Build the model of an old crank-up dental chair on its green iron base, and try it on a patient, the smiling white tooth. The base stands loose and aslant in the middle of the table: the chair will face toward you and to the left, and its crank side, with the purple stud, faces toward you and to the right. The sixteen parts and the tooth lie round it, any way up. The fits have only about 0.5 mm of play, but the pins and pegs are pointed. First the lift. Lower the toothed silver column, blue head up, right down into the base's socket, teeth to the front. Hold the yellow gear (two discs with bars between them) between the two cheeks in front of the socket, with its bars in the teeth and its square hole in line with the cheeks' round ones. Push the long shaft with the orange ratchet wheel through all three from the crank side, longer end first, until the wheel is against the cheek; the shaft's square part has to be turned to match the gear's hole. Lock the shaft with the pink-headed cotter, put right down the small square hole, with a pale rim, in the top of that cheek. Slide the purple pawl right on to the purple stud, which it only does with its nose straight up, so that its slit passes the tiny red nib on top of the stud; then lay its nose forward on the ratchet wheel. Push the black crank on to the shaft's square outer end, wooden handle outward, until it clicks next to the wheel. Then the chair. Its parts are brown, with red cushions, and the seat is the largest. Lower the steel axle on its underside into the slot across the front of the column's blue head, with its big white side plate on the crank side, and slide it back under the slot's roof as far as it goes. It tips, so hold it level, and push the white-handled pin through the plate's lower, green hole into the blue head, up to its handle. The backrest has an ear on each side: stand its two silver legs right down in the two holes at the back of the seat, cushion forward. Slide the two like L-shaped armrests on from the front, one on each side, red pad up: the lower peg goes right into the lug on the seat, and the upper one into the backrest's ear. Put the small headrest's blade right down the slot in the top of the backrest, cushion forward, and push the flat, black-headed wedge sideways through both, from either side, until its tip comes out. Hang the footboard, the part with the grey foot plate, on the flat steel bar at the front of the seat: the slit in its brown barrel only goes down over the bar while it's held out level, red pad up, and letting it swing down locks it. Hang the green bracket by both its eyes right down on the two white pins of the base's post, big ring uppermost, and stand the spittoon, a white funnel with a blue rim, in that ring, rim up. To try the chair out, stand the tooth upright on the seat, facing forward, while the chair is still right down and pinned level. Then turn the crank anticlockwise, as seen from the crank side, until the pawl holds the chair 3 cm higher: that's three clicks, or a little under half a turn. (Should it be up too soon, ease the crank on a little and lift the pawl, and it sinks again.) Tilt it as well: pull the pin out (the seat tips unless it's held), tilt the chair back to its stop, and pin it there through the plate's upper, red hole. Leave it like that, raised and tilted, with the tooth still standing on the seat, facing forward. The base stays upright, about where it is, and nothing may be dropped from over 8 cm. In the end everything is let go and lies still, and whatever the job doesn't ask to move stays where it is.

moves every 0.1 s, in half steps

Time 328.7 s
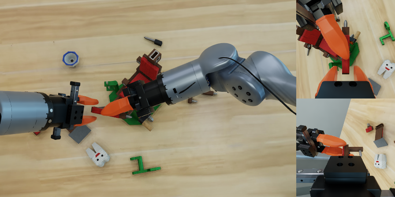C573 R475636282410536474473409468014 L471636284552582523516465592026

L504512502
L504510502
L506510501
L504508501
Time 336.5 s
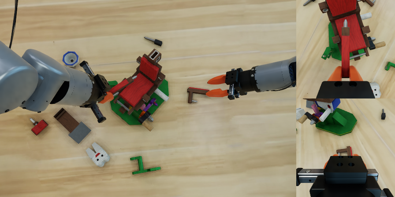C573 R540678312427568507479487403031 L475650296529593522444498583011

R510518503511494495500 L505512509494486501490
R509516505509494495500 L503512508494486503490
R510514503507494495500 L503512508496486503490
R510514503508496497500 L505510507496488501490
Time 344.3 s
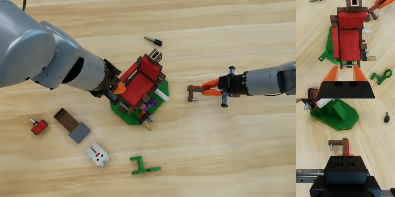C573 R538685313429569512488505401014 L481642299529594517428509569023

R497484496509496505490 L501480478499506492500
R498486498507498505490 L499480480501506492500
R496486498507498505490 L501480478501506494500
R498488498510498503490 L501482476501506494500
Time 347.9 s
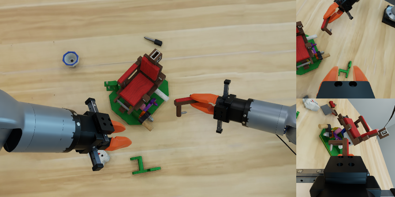C573 R525660298415540535506573431014 L488628268562578507461523589023

R486478482514494500490
R486478484514496500490
R486478484512496500490
R486478482512494500490
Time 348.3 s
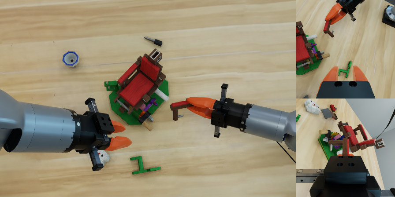C573 R522656295414537535509578438014 L488628268562578507461523589023

R486478484514496500490
R486476484514496500490
R486478482512494500490
R486478484510496499490
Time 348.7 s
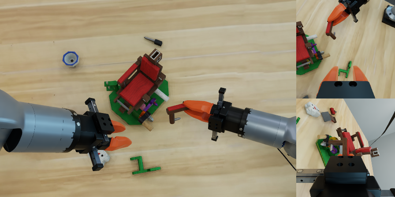C573 R519652292413535536511583446014 L488628268562578507461523589023

R484478484510496499490
R482476482512494500490
R484478484512496500490
R484476484512496500490
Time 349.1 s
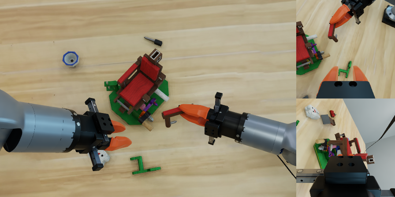C573 R516648289413533537513587453014 L488628268562578507461523589023

R484476482510496499490
R484476484510496499490
R489482491508496501490
R489484491508496501490
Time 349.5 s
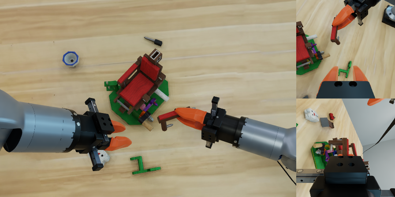C573 R513645286412531537514590458014 L488628268562578507461523589023

R486480486508496499490
R482476484510496499490
R482474484512494502490
R482476484510494501490
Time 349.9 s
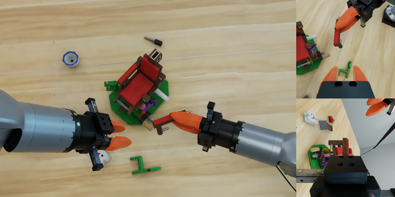C573 R510641283411530536516592464014 L488628268562578507461523589023

R484476486510496501490
R484476484510496499490
R486480486508496499490
R485480488510496503490
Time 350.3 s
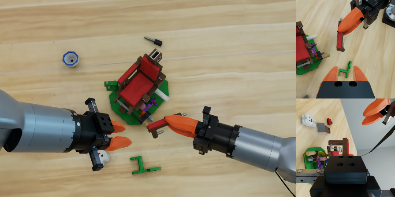C573 R507637280411527535517594470014 L488628268562578507461523589023

R485482490510496501490
R487490488506496499490
R487484490508498503490
R489484493508498501490
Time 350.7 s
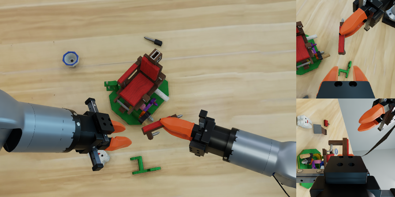C573 R505635278410525535517596476014 L488628268562578507461523589023

R489492491506496499490
R489486493506498503490
R491488495506498503490
R493492493
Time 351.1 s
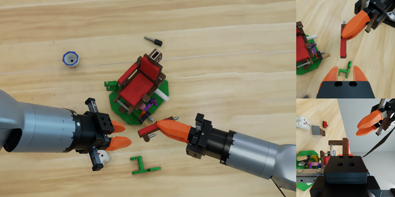C573 R503633276409523535517596479014 L488628268562578507461523589023

R495494495504498501490
R492492497
R492494497
R492494497504500499490
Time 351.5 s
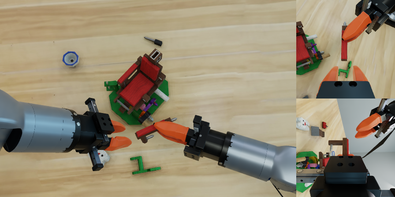C573 R502632276409523535517597481014 L488628268562578507461523589023

R492492497
R490490497504498502490
R490490497
R492496497
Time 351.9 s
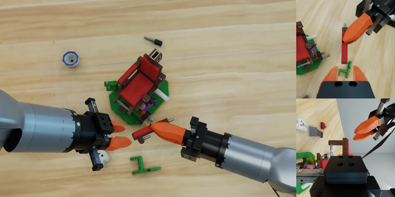C573 R500631275409522535517597483014 L488628268562578507461523589023

R492494497504498499490
R492492497
R494494497
R498494500
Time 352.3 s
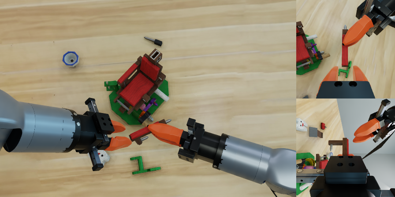C573 R499631274409522534518597484014 L488628268562578507461523589023

R500496500
R500496502
R500496502
R500496502
R500496502
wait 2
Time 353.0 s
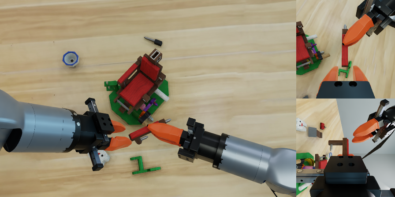C573 R499630274408521534517597485014 L488628268562578507461523589023

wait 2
L504506501
L506512501502502500500
L506514499
L506514499
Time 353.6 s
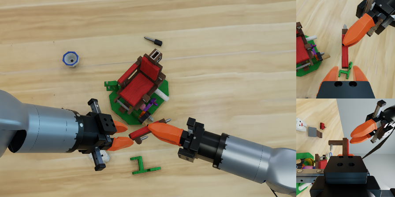C573 R499630274408521534517597485014 L489629269563578508462522590023

L504510501
L504510501
L506510501
L506510499
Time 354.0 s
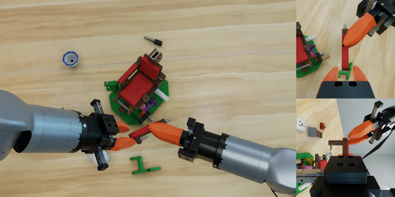C573 R499630274408521534517597485014 L490631269563578508462522590023

L506510499
L506512501
L506510501
L506508501
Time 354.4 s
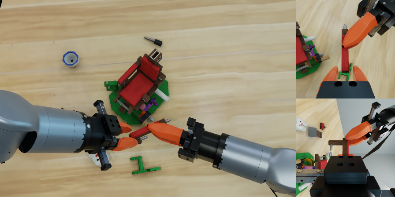C573 R499630274408521534517597485014 L491632269563578508462522590023

L506510501
L506512499
L506512499
L506510501
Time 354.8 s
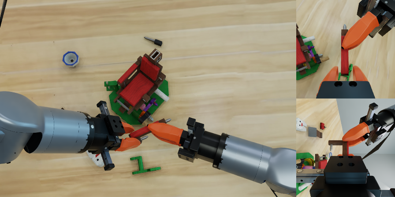C573 R499630274408521534517597485014 L493634269563578508462522590023

L504508501
L502506500500500502476
L502504500500500502476
L502502498500500500489
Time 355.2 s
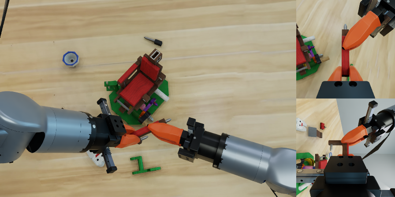C573 R499630275409522534517597485014 L493634269562578508462522590011

L502502498500500500489
L502502498500502500489
hold
hold
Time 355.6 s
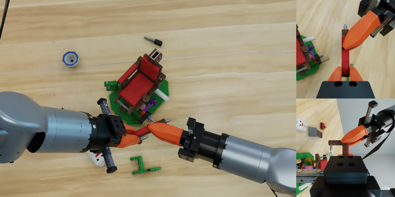C573 R499630275409522534517597485014 L493634269562578508462521590011

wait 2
R500500500500500500514
R500500502500500500513
R510498497500500500510
R523498493
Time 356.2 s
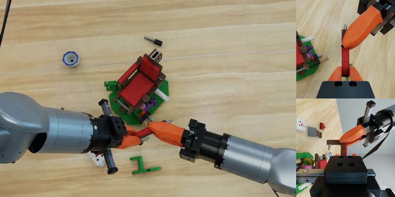C573 R500630274408521534517597485026 L493635269562578507463522590011

R530498490
R529498494498502498500
R529498496499504496500
R529496496499504494500
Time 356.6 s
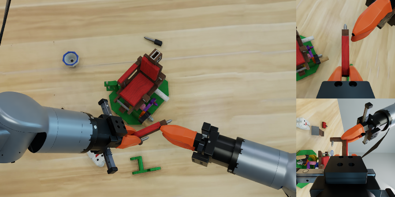C573 R506629272409524535519597484026 L493635269562578507462522590011

R521498497
R520496505497504496500 L498498502500498502490
R527504507493506491500 L496498503500496502490
R529500510495506493500 L498500504500496502490
